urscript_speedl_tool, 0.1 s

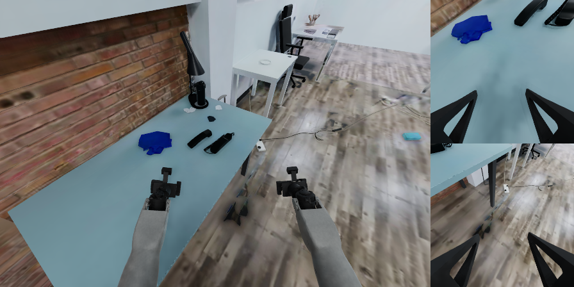R 363 745 435, 9 63 77, 99 -15 1, 89. L -243 743 433, -9 62 78, 99 16 -2, 89. Base. Camera 802, 0 72 69, 100 1 0

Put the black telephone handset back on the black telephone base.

speedl(in_tool([0.000, 0.000, 0.000, 0.00, 0.00, 0.00]), a=5) # right
rq_move(2) # right
speedl(in_tool([0.000, 0.000, 0.000, 0.00, 0.00, 0.00]), a=5) # left
rq_move(2) # left
set_base([0.015, 0.000, 0.00])
